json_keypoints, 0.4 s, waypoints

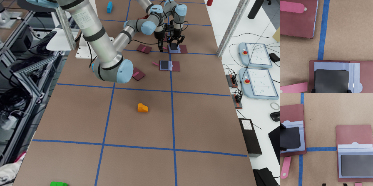R 520 -94 103, 21 -1 -98, -5 -100 0, 31. L 625 29 40, 0 0 -100, 100 7 0, 54. Camera 407 -1153 1001, -2 59 -81, 100 6 1
{"right": {"points": [495.0, -92.9, 220.2, 521.6, -68.6, 102.9, 519.0, -119.4, 102.9]}, "left": {"points": [625.1, 29.2, 160.3, 661.6, 31.9, 40.3, 588.0, 26.9, 40.4]}}

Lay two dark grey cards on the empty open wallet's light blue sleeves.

{"right": {"points": [494.8, -92.7, 220.4, 521.3, -68.1, 103.1, 518.7, -119.4, 103.0]}, "left": {"points": [624.2, 29.5, 141.9, 640.9, 31.0, 21.9, 607.3, 28.7, 22.0]}}
